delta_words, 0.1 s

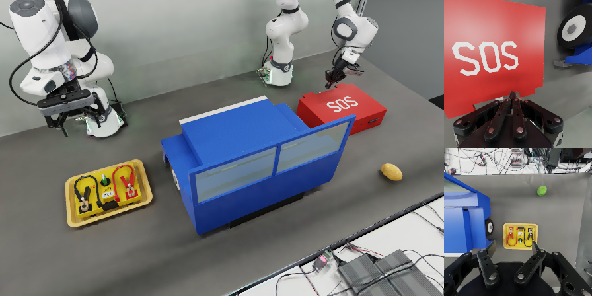R -404 597 660, 1 100 -1, -91 1 -42, 84. L 540 908 1339, -33 94 -1, -88 -32 -35, 0. Camera 1077, 0 71 70, 100 0 0

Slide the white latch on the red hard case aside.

R open 1 L left 3 down 15 away 31 ccw 1 tipright 3 close 1
